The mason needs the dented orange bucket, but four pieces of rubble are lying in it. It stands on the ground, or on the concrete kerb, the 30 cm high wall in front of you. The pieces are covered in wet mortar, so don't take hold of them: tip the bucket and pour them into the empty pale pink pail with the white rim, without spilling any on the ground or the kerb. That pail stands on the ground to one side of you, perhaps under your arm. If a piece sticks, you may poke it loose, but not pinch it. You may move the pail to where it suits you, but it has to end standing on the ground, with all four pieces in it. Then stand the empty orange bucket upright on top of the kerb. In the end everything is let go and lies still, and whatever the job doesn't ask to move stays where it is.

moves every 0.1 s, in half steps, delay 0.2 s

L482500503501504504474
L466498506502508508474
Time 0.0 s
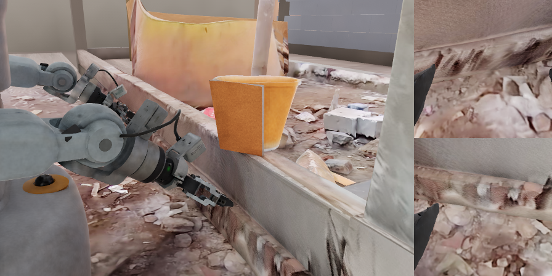C520 R507589407565560547559501419092e389532315 L448588531580558514517500401093e308524480

L436496511505516515479
L416494511506520519493
L390490516509524524500
L376488512510528528500
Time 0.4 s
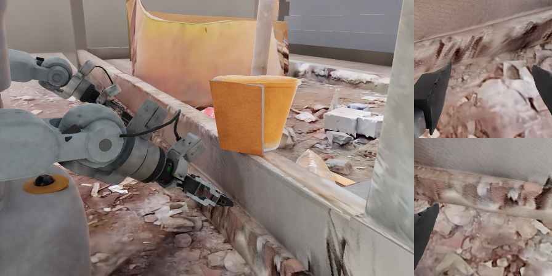C520 R507589407565560547559501419092e389532315 L436587532575565508506504400067e303515484

L370486512513530530500
L371488507515528529500
L368492500517526530500
L370494497519526530500
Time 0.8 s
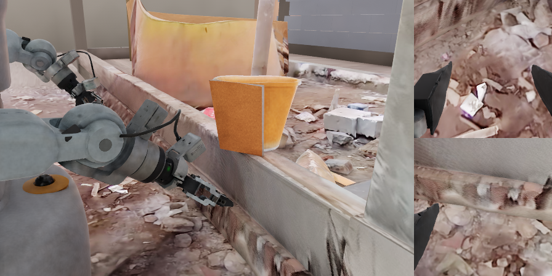C520 R507589407565560547559501419092e389532315 L411585534561579500485512402067e292495490

L371498495520524532500
L369502493520520534500
L371508488519518534500
L373514486519516534500
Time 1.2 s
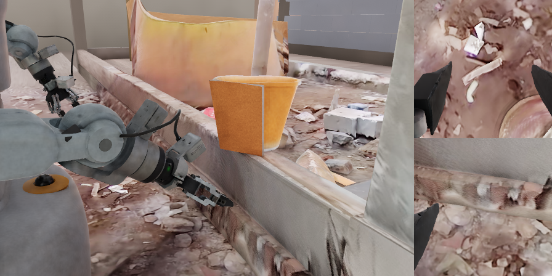C520 R507589407565560547559501419092e389532315 L384585534542591504465520408067e285478487

L388518488517512530500
L400522486516508526500
L426520489513506521500
L444518486508502519500
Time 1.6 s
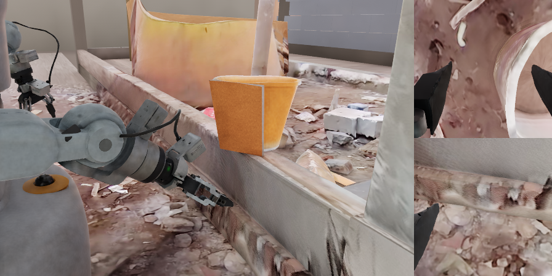C520 R507589407565560547559501419092e389532315 L361588533521597514452523415067e282466483

L469510493505502511500
L481508493502502506500
L491504497
L495502497
